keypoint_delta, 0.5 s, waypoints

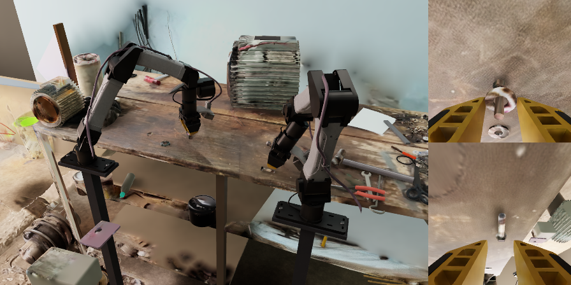R 195 695 1001, -40 91 12, -29 0 -96, 27. L -103 697 1233, -2 100 1, 44 2 -90, 33. Camera 735, 0 52 85, 100 1 0

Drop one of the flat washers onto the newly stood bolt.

R500500500501500504499500496 L502518503496499503500499493
